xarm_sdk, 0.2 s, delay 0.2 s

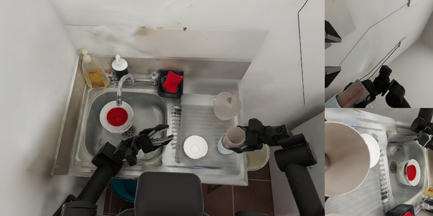R 374 -265 257, 7 75 -66, 99 -13 -4, 68. L 370 3 318, 32 -88 33, -66 -46 -59, 38. Camera 43 15 1332, 39 2 -92, 6 -100 1
right.set_servo_cartesian([373.6, -264.7, 257.3, -176.4, -48.4, 79.7])
right.set_gripper_position(544)
left.set_servo_cartesian([370.1, 2.7, 317.9, -60.4, -47.5, 177.4])
left.set_gripper_position(307)

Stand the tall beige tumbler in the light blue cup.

right.set_servo_cartesian([373.5, -264.7, 241.1, -176.2, -48.8, 79.6])
right.set_gripper_position(716)
left.set_servo_cartesian([369.9, 3.0, 318.1, -60.5, -47.4, 177.5])
